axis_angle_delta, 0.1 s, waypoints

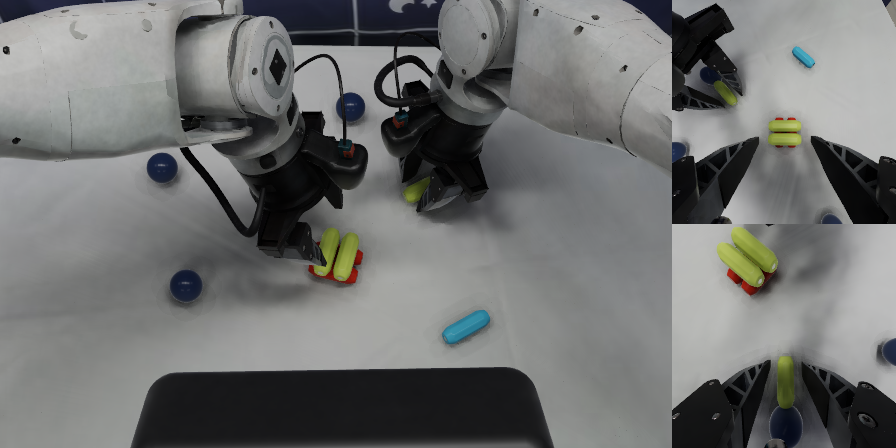R 495 -92 17, -11 23 -97, 90 43 0, 37. L 409 14 81, -8 -33 -94, -97 25 0, 63. Camera -1 4 867, 47 0 -88, 1 -100 1

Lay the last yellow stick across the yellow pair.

right position: 0.0 0.0 0.0; rotation: 0.60 0.01 0.80 0.5; gripper: 0.0
left position: 0.0 0.0 0.0; rotation: -0.24 0.77 -0.60 0.1; gripper: 6.5
